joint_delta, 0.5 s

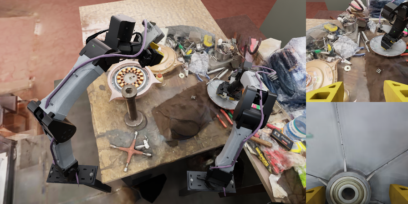R joints -18 127 99 -53 -8 -1, 444 -431 24, 19 7 -98, -28 -95 -13, 61. L joints -36 109 127 -46 20 13, 390 -45 382, 47 -76 -45, -86 -51 -4, 39. Camera -112 -40 874, 50 1 -87, 5 -100 2

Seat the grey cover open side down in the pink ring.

R506503494512499496501 L500504504497499499501
